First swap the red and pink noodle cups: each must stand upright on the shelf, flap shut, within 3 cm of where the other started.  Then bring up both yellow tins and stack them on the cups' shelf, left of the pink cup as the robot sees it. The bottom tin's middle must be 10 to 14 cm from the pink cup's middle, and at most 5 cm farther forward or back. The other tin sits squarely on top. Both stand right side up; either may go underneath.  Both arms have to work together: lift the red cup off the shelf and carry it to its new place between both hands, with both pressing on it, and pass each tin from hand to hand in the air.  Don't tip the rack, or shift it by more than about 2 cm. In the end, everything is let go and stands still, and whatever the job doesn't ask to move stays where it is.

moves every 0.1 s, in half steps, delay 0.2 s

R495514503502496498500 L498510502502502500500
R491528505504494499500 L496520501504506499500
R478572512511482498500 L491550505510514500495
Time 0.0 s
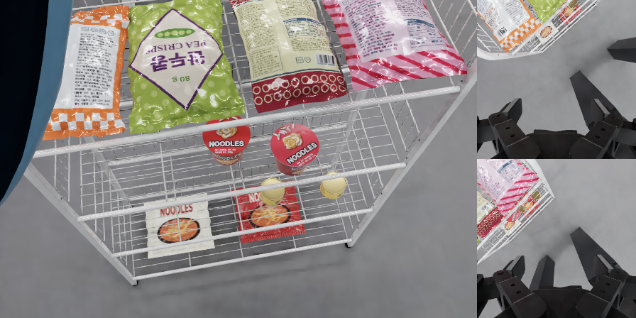C563 R576570315498600500585502447085 L451571294498600500586502449085

R467610517517474495500 L485578506514522498495
R454654523525462494500 L478610508523530498490
R443686527530456493500 L472634509527536496490
R436706530534450492500 L470652511531542497488
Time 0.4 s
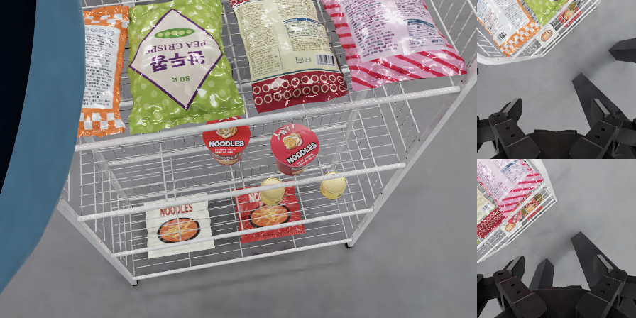C563 R574577317499600504588503452085 L450576295499600504584503445083

R432718531536448490500 L468660511531544497490
R430714529534448492500 L468664509533546497488
R433708525534450492500 L466666508533546497490
R436694520532454491500 L466668506533546495489
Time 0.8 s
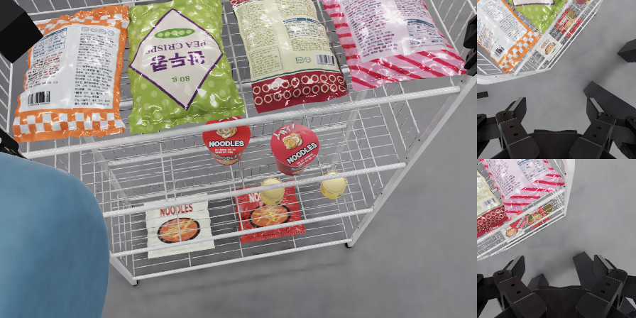C563 R568600321501598518595505470085 L447593297502599516574510433073

R438682518530458493500 L466668506533546495490
R443666515529462495500 L468666507533546495489
R445656513527466494500 L469662505531544497490
R447646511527468496500 L471656503531544497489
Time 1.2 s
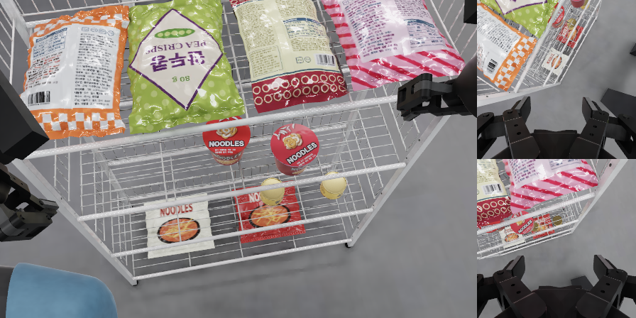C563 R560623326499595532599504490085 L443613300508595529560519422063

R450640510527472496500 L471652501531542497490
R450636510529474499500 L471654501531542497489
R448634509529474499500 L471654501531544497491
R443638511532476501500 L471658501531544497479
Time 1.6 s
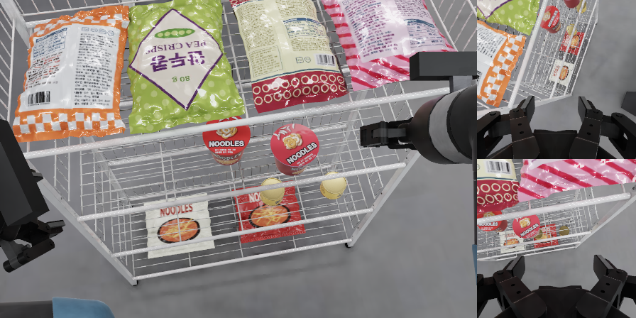C563 R554641329496590543600503503085 L439631302516590540545529416053

R441644512534476502500 L471662501533546495480
R433660515540476505500 L471664503533546495484
R424674518548476506500 L471666503533546495485
R420680519549476508500 L471658503531544495495
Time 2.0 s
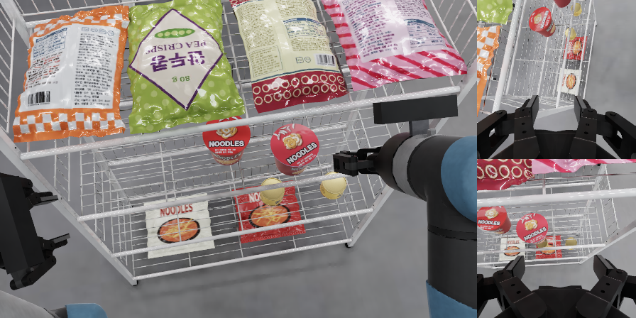C563 R549655331492585552599502512085 L436647303524585547532538413045

R418680517551478509500 L473650502531540497500
R432650509541482507500 L480620501525532498500
R447620503534486506500 L484594499519524497500
R464580498522490504500 L490562498512516498500
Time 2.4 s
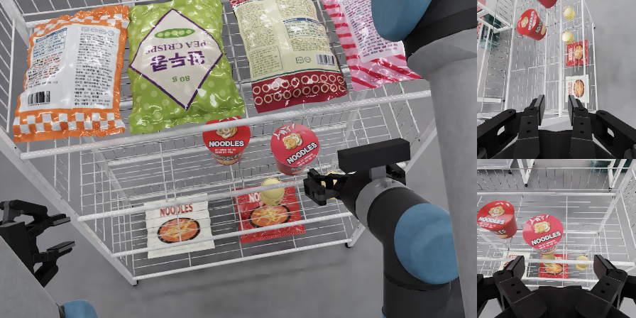C563 R539678336483571569597501523085 L432669304536577553514551415030

R478548496513494504500 L494538497506510499500
R489528496506496503500 L498520498504506499500
R494514497 L501510496
R496508497 L501506496
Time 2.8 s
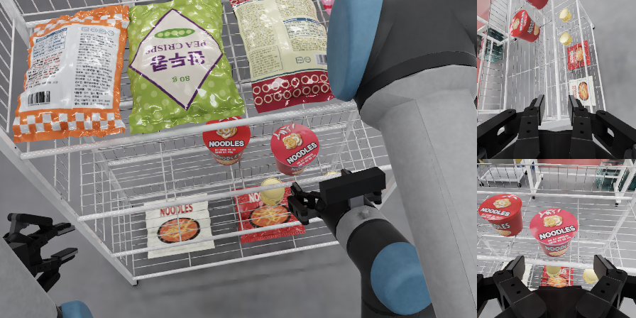C563 R534689336479562575596500527085 L431677305541573554508557418030

R498504498 L501504496
R498504498 L501502496
R500502498 L501502496
R501502496 L501502496
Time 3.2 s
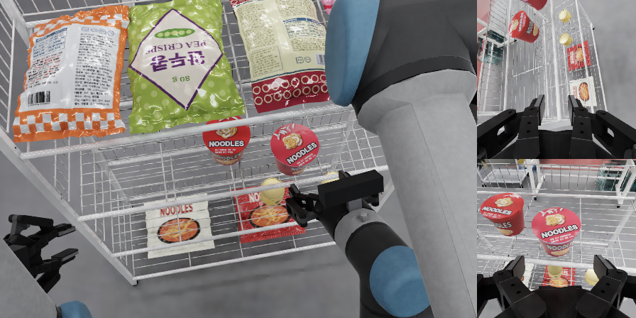C563 R533690336478561576596500528085 L431678304541573555507557418030

R501502496 L501502496
R501502496 L501502496
R501502496
R501504496
R501502496
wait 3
R499508504502500500500
R496512511
R489530531508500501500
R484544548514500502500
R476562567517498505500
R472574580521498506500
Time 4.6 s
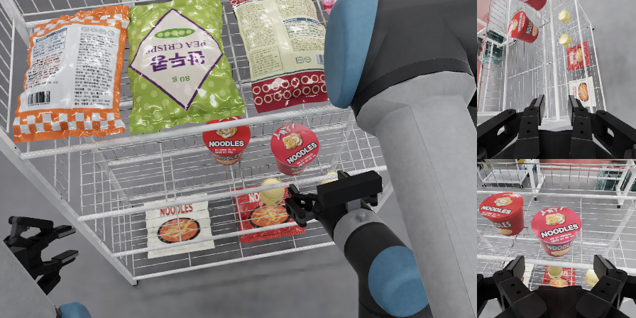C563 R533692337477561576596500528085 L431678304542573555507557418030

R470574582519498505500
R470572582517498505500
R471562576511500504500
R474552571508500503500
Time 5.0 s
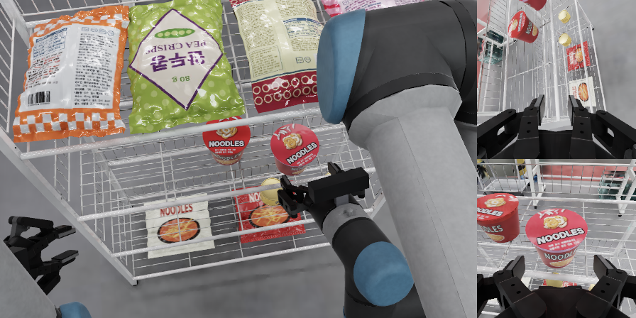C563 R530699345476555580596500529085 L431678304542573555507557418030

R477542561
R481536554
R485528542
R488520533
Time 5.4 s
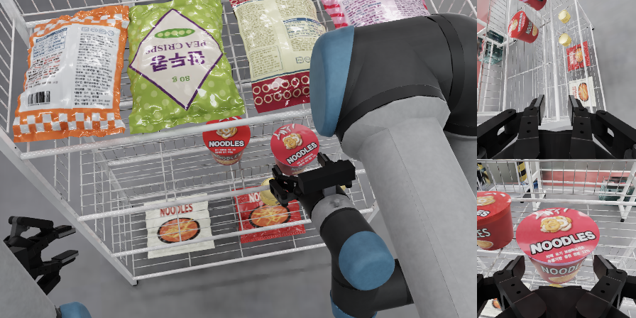C563 R527706354475550583596500529085 L431678304542573555507557418030

R492514521
R494508513
R495506505500500500491
R497504504500500500491
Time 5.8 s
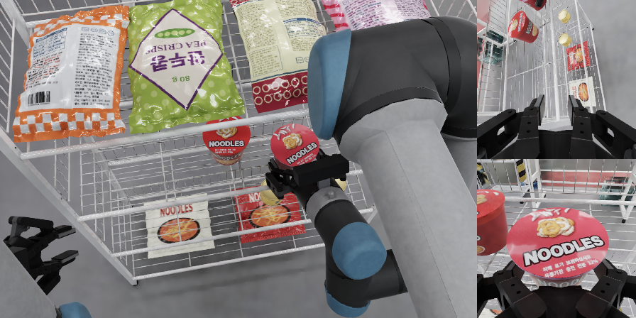C563 R526709359475550583596500529085 L431678304542573555507557418030

R498502502500500500460
R498502502500500500460
R498492500500500500460
R498484500500500500460
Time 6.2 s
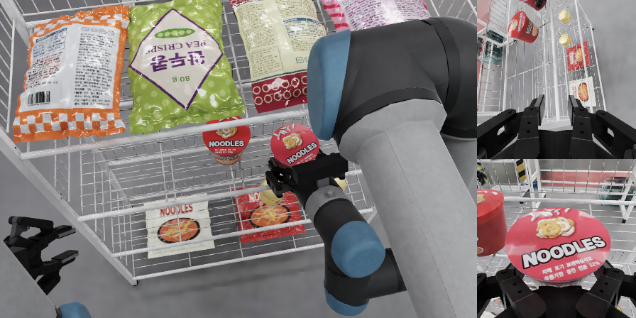C563 R525709359475550583596500529079 L431678304542573555507557418030

R498476500500500500460
R498468502500500500460
R497470504500500500460
R497476504
